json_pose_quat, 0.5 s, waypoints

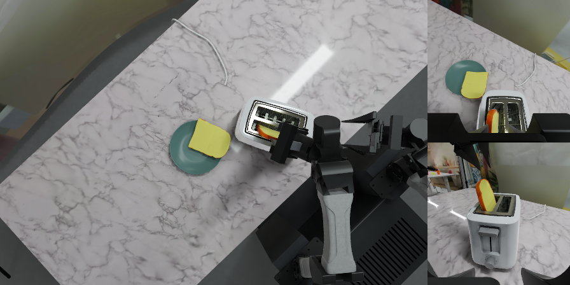R 235 -148 143, 77 63 -14, 63 -77 0, 68. L 382 23 275, 75 24 -62, 44 -88 20, 30. Camera 433 193 1320, 5 -3 -100, -70 -72 -1
{"right": {"position": [0.235, -0.148, 0.143], "rotation": [0.222, -0.712, -0.253, -0.616], "gripper": 0.068}, "left": {"position": [0.382, 0.023, 0.275], "rotation": [0.012, -0.864, -0.247, -0.438], "gripper": 0.030}}

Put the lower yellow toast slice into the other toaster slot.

{"right": {"rotation": [0.222, -0.711, -0.253, -0.617]}, "left": {"position": [0.408, 0.071, 0.283], "rotation": [0.049, -0.881, -0.052, -0.468]}}
